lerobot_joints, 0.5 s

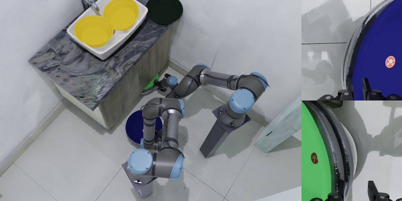R joints -73 -218 -35 11 94 85, 674 -219 147, 43 18 -88, -81 -34 -47, 36. L joints -127 -205 -84 29 104 -149, 281 11 178, 29 12 -95, 87 37 31, 16. Camera -291 422 2343, 36 -22 -91, -52 -86 0
{"right_j1.pos": -72.7, "right_j2.pos": -217.8, "right_j3.pos": -34.8, "right_j4.pos": 11.1, "right_j5.pos": 93.8, "right_j6.pos": 85.0, "right_grip.pos": 42, "left_j1.pos": -127.3, "left_j2.pos": -205.2, "left_j3.pos": -83.6, "left_j4.pos": 28.8, "left_j5.pos": 104.5, "left_j6.pos": -148.7, "left_grip.pos": 18}

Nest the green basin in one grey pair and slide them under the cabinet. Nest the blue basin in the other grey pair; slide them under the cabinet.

{"right_j1.pos": -72.5, "right_j2.pos": -218.3, "right_j3.pos": -32.8, "right_j4.pos": 9.7, "right_j5.pos": 93.6, "right_j6.pos": 85.1, "right_grip.pos": 41, "left_j1.pos": -127.3, "left_j2.pos": -205.2, "left_j3.pos": -83.6, "left_j4.pos": 28.8, "left_j5.pos": 104.5, "left_j6.pos": -148.7, "left_grip.pos": 0}
